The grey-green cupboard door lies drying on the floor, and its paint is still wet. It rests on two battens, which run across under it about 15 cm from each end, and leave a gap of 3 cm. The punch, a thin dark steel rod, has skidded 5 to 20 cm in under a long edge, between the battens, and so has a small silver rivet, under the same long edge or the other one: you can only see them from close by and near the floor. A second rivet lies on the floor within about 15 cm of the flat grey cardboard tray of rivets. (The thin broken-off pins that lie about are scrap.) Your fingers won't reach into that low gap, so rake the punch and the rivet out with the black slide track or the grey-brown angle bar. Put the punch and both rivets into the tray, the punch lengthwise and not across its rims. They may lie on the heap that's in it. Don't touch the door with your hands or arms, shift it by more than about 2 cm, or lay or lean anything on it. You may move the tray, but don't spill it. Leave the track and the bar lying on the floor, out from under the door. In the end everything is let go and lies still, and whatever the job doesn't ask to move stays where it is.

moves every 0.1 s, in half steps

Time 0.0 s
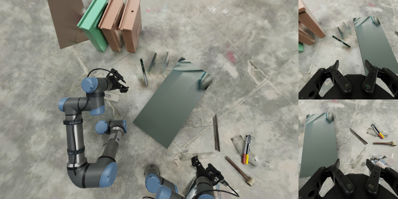C578 R584706192535589531569498428087 L454703323535588533572498430088

L503502502498498499500
L507508510494496495500
L518516523487492490500
L528524536478488486500
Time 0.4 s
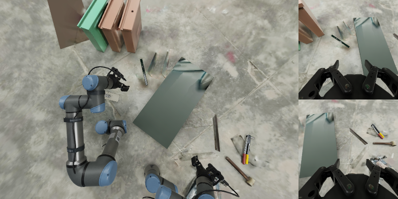C578 R584706192535589531569498428087 L455705324536588531573493432088

L539532544470482483500
L548544553466478479500
L556556559458472479500
L564566565452470477500
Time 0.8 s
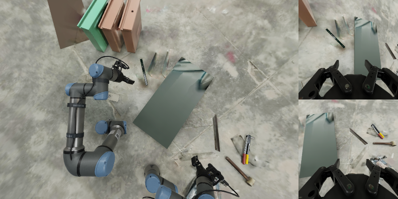C578 R584706192535589531569498428087 L465714335545588515580468449088

L571576566446466479500
L575588566441464478500
L580598563436462482500
L584610561434460485500
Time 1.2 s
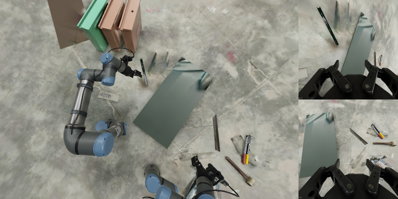C578 R584706192535589531569498428087 L478730346555583493582445485088

L588618553430460490500
L588628546428458493500
L588632536427460498500
L585636526427462500500
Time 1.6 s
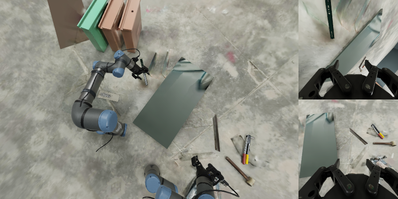C578 R584706192535589531569498428087 L494754354562573473578446532088

L581636518429464504500
L574636511432466507500
L570632503436470509500
L562624497440474510500
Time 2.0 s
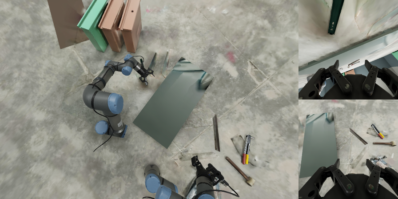C578 R584706192535589531569498428087 L508778356567561457569471566088

L554612491447476510500
L544598488454480511500
L537580488463484510500
L527560490472488507500
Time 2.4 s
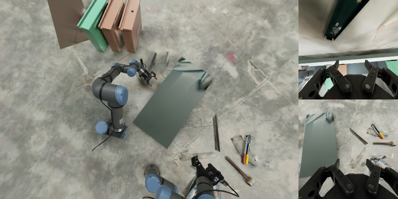C578 R584706192535589531569498428087 L515795354569552450561495579088

L516536492484492505500
L507516498493498502500
L501504498
hold
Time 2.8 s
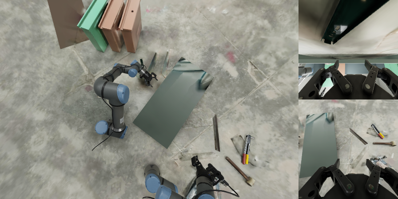C578 R584706192535589531569498428087 L517798353569551448560501580088

hold
hold
L484466518510500513460
L466432535521500526460
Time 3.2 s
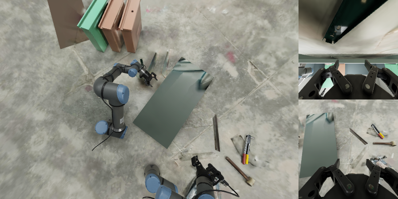C578 R584706192535589531569498428087 L515796354567555450560501580080

L453402550530498537460
L452400551530500537475
L470434533493470542489
L488470513460440543500
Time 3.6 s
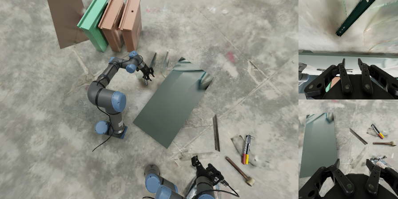C578 R584706192535589531569498428087 L508781362554573459551510586047

L501500498438414546500
L500498500438416546500
L499498502437416548500
L500496500438416546500
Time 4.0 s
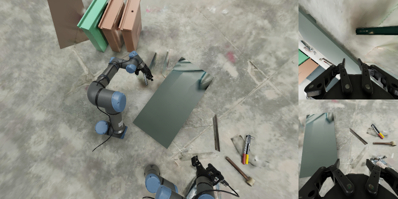C578 R584706192535589531569498428087 L508781362554573459493552585047

L500498500438416546500
L500498500438414546500
L501498498438414546500
L500498500438414546500
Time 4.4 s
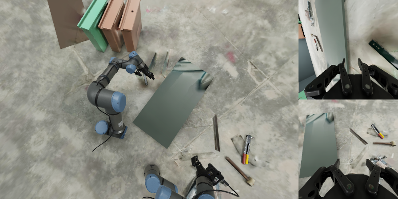C578 R584706192535589531569498428087 L508781362555574460444568548047

L500498500460448530500
L500498500483478512500
hold
hold
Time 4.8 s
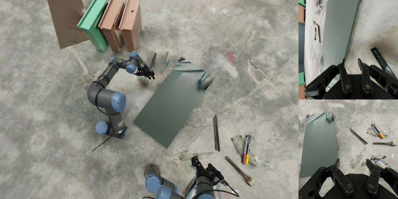C578 R584706192535589531569498428087 L508781362554574460427565522047

hold
hold
L496506515501498506500
L481522556503492520500
L458546616507482538500
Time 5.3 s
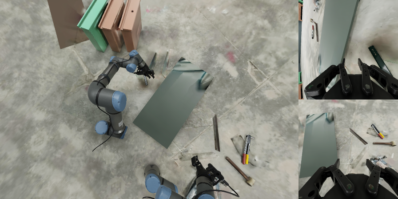C578 R584706192535589531569498428087 L506783368550578462422560520047

L434566671512472554500
L413574710519462564500
L401570728524452568500
L395558726528448563500
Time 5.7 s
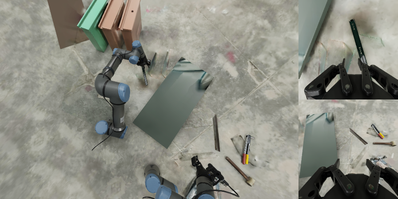C578 R584706192535589531569498428087 L491795405522596482403523503047

L402544704529448554500
L416528662526456542500
L443516602520470527500
L472508547509486512500
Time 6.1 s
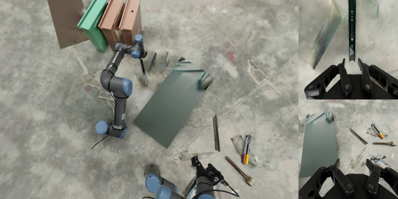C578 R584706192535589531569498428087 L478800431501600499402501481047

L493506510
L502504501
hold
hold
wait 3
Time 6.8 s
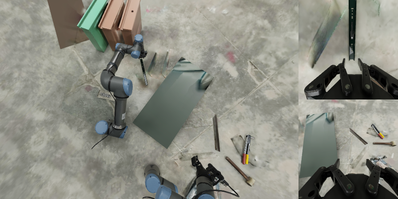C578 R584706192535589531569498428087 L477800432500600500402500479047

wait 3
L498506499
L498512496
L498518493
L498520493
L496518495
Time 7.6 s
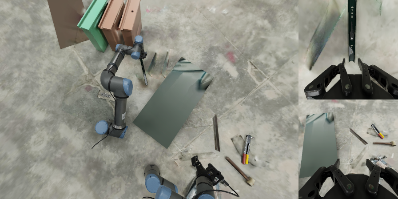C578 R584706192535589531569498428087 L477803431500600500402500479047

L497512498
L498512499
L498512499
L498514499
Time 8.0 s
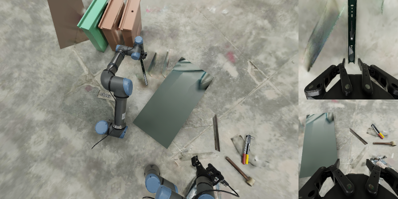C578 R584706192535589531569498428087 L476805431500600500402500479047

L500512497
L500512500
L500510500
L500508500
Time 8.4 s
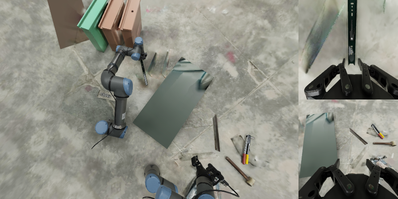C578 R584706192535589531569498428087 L476807431500600500402500479047

L500502500500500500460
L500502500500500500460
L500502500500500500460
L500502500500500500470
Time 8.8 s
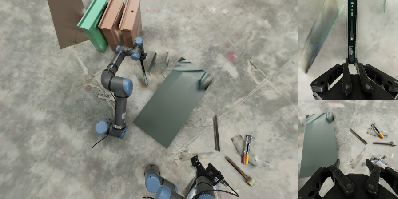C578 R584706192535589531569498428087 L476807431500600500402500479024

L500500500500500500477
L500500500500500500477
L498500499500500500477
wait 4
L506488495
L513476490
L511478488
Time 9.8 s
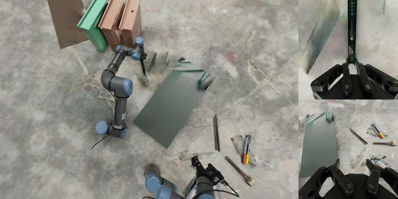C578 R584706192535589531569498428087 L478806430500600500402500479024

L505482496
L500492500
L502494501
L502494501
L500494500
L500494500
L500494500
L502494501
L502494501
L500494500
L500494500
L500494500
L500496500
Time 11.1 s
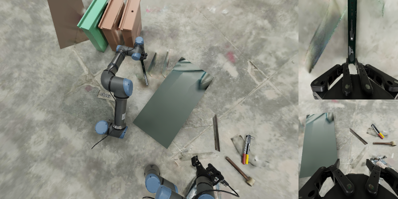C578 R584706192535589531569498428087 L478805429500600500402500479024

hold
hold
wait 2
L509502494
L520502487500498500490
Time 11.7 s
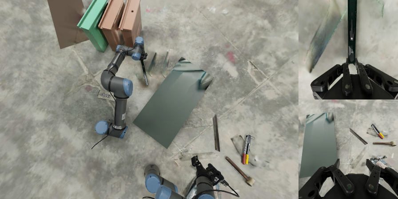C578 R584706192535589531569498428087 L479804429500600500402500479024

L520502487
L522500487
L522502487502498501490
L529502482
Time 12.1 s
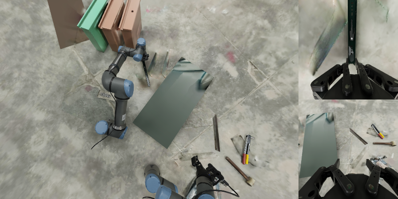C578 R584706192535589531569498428087 L483805426500600500402500478024

L528502483502496501490
L529502482
L522502487
L521502486501498498490
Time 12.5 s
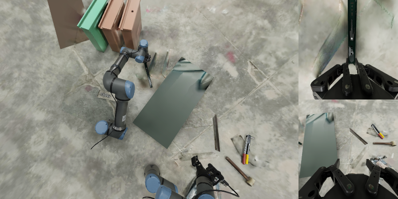C578 R584706192535589531569498428087 L487805423499600500403499477024

L522500487
L529502482501496498490
L529502482
L529502482502496501490
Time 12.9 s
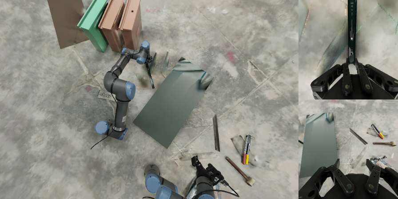C578 R584706192535589531569498428087 L492806420500600501403500475024

L524500485
L524500485
L523502482
L527502480500498500490
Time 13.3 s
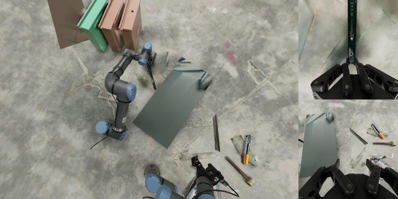C578 R584706192535589531569498428087 L496806417499600501403500474024

L526502479
L527502480500496500490
L519502484
L518500483
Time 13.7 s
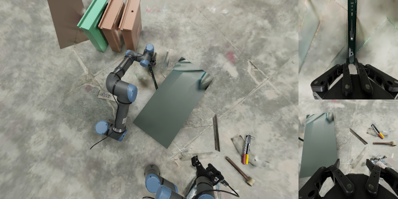C578 R584706192535589531569498428087 L500806414499600501404500472024

L516500479
L520500473
L520500473
L519500474
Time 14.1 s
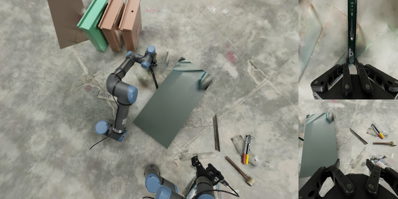C578 R584706192535589531569498428087 L503806409499600501404500472024

L518500473
L516500472
L517500470
L518500473
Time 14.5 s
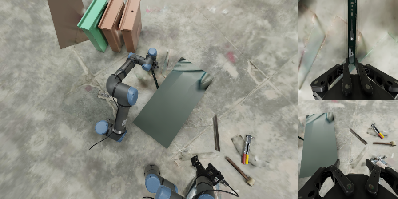C578 R584706192535589531569498428087 L506806404499600501404500472024

L516500475
L515500474
L516498472
L517498470
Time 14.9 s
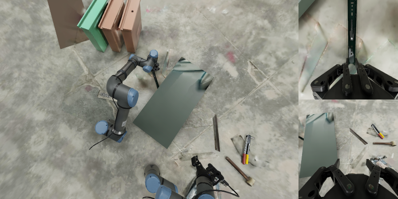C578 R584706192535589531569498428087 L509806399499600501404500472024

L517500470503498500490
L516500472
L515500474
L515500474
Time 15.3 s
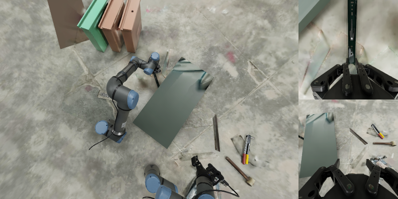C578 R584706192535589531569498428087 L512806393499600502404500471024

L514500471
L516500469
L512500477
L511500476500502500490
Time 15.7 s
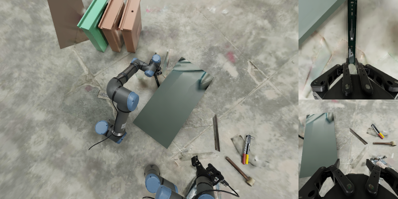C578 R584706192535589531569498428087 L514806389499600502404500471024

L509500474
L511500468
L509500474500502500490
L509498472
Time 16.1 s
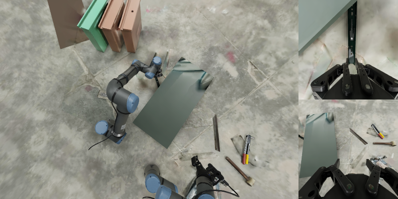C578 R584706192535589531569498428087 L516806383499600502404500473024

L509498472500504500490
L511500468
L509500474
L508500473
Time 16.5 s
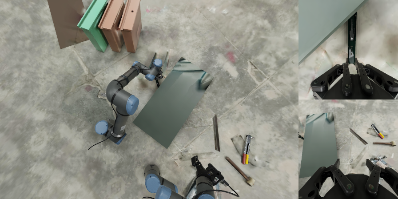C578 R584706192535589531569498428087 L517806378499600502403500474024

L509500472500502500490
L510500467
L509500474500504500490
L508500473500508500490
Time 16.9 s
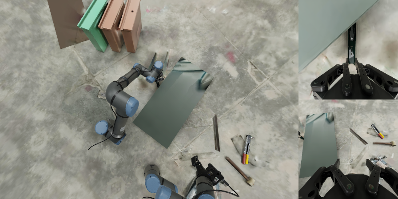C578 R584706192535589531569498428087 L519806373499600502403500476024

L508500473500514500490
L506500475501512498490
L502500484503522500490
L499500492503532500490
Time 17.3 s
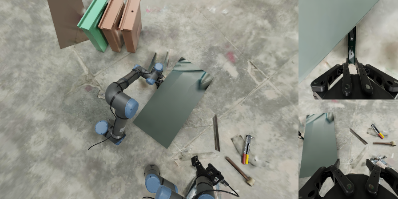C578 R584706192535589531569498428087 L519806369500600502401500487024

L496500492502542501490
L496500495500542500490
L495500494500542500490
L496500495500542500490
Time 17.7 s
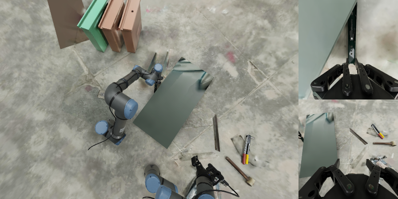C578 R584706192535589531569498428087 L518806368500600503401500514024

L495500494500542500490
L496500495500540500490
R501498498 L494500495501540498490
R501496498 L495500496501538498490
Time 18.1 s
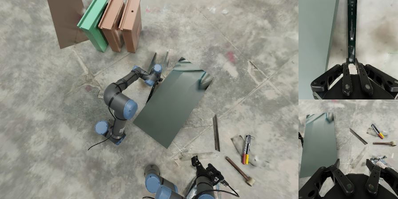C578 R584706192535589531569498428087 L518806366501600503408500538024

R506486495 L495500496501532498490
R509478492 L497500498500526500490
R512470487 L497500498500522500490
R510476490 L498500499500518500490
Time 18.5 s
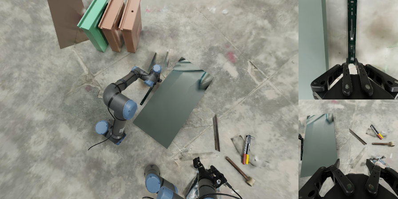C578 R585702190535589531569498428087 L517806366502600503416500554024

R510476490 L498500499500514500490
R510476490 L498498499500512500490
R512470487 L498498499500512500490
R512470487 L497498498500510500490
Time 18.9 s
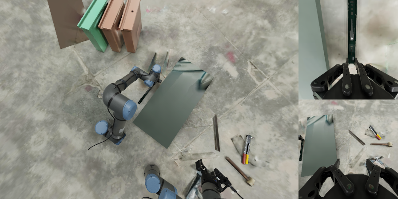C578 R587698188535589531569498428087 L517806365502600502420500560024

R512470487 L498500499500510500490
R509480492 L498500499500508500490
R509480492 L500496500
R510478490 L499490502
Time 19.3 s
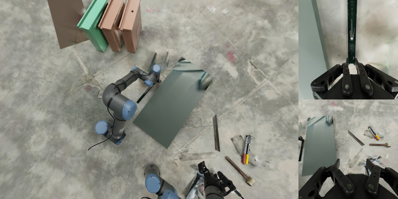C578 R589693186535589531569498428087 L516805365502600502423500564024

R512470487 L499486502499498502490
R514472488 L499486502
R513472490 L502486501
R509478492 L502490501
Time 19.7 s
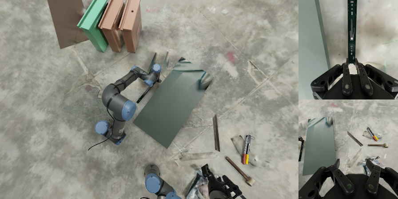C578 R591689185535589531569498428087 L516803365501600502422500563024

R515462484 L502462501497502500490
R524442475 L500432500496504502490
R531426468 L500396503498510503490
R530426470 L500386503499514502490
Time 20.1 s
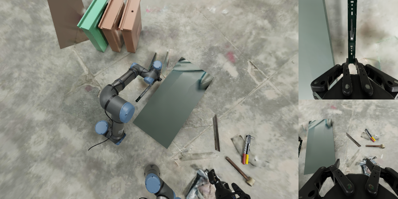C578 R595678180535589531569498428087 L516791365500600500425500566024

R524444478 L502404504500514500490
R518458483 L502430501501510498490
R509482492 L500468503
R504492495 L502484501
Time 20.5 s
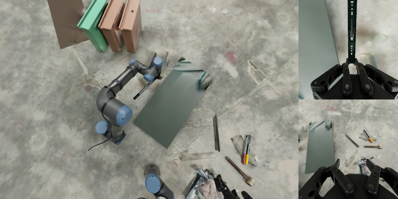C578 R598671178535589531569498428087 L516779365500600500429500570024

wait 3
L508500496500504500490
L528502479500514500490
L560502453500530500490
L593506422499546502490
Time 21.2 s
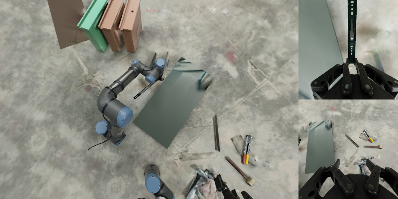C578 R598671178535589531569498428087 L523779360500600500437500578024

L619506394499560502490
L639508364499572502490
L652508334500582500490
L659510304500592500490
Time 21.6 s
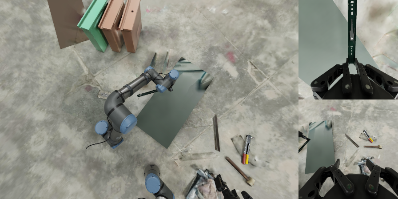C578 R598671178535589531569498428087 L548779334500600500479500598024

L656512275500600500490
L647512250500606500490
L632512227500608500490
L613512212500608500490
